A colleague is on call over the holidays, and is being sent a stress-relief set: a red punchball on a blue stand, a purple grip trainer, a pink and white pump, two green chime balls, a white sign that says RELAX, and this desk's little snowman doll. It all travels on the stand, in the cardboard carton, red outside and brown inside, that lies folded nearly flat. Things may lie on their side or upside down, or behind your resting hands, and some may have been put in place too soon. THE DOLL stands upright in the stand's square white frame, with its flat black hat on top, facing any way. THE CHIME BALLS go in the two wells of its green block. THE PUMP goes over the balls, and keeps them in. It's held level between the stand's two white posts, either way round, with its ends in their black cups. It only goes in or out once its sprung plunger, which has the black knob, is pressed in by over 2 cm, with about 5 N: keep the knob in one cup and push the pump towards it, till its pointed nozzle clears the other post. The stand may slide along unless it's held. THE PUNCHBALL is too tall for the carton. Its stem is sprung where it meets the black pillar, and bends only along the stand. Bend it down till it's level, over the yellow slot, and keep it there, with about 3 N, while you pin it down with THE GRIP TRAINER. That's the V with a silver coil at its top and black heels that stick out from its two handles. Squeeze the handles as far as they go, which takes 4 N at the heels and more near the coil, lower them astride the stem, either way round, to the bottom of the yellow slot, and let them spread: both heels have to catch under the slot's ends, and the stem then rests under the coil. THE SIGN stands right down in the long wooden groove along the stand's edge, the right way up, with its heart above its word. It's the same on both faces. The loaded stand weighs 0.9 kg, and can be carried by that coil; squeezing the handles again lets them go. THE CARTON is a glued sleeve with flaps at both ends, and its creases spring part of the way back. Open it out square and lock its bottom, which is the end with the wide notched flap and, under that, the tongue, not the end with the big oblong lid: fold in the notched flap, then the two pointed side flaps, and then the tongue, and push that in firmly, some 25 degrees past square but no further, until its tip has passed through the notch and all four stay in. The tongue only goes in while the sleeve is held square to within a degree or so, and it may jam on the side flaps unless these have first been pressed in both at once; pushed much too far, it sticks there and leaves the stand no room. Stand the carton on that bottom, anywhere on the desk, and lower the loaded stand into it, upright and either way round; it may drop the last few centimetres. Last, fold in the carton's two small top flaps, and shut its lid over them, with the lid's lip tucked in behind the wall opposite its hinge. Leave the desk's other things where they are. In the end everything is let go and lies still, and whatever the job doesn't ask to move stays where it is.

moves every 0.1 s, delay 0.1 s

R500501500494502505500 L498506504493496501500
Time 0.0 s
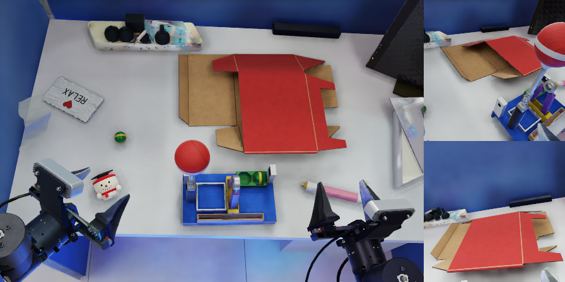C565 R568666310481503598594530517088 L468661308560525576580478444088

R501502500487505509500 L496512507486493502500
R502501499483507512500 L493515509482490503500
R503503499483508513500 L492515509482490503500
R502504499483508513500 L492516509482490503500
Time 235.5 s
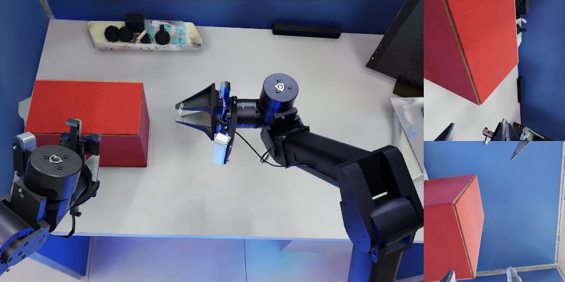C565 R495666346400501497499401516039 L462660324518557580512418556039

L500494502
L500497501
hold
hold
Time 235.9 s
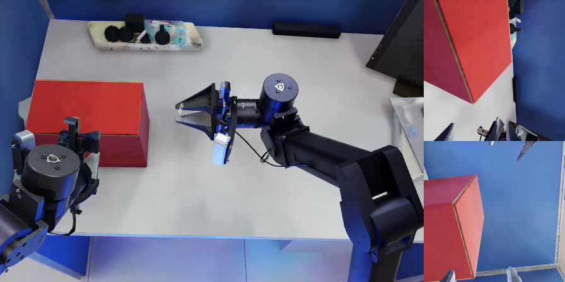C565 R495666346400501497499401516039 L463658325518556581511417555039

hold
hold
hold
hold
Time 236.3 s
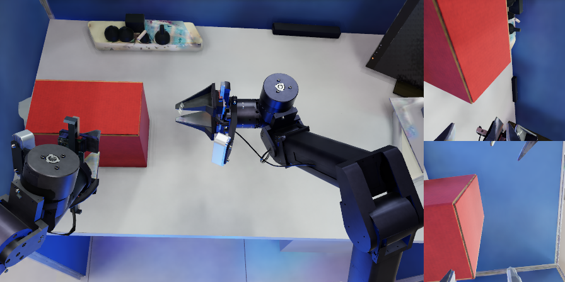C565 R495666346400501497499401516039 L463658325518556581511417555039

hold
hold
hold
hold
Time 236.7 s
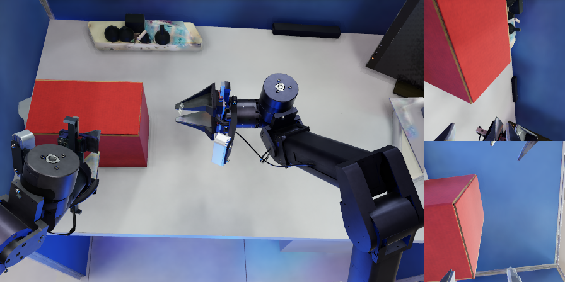C565 R495666346400501497499401516039 L463658325518556581511417555039

hold
hold
hold
hold
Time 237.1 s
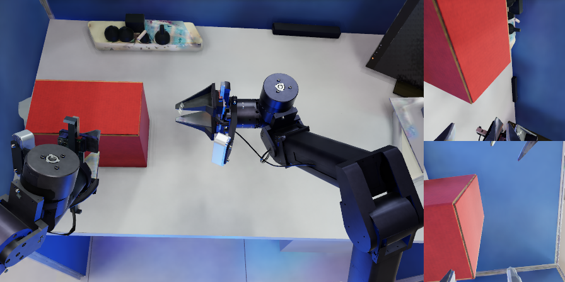C565 R495666346400501497499401516039 L463658325518556581511417555039

done
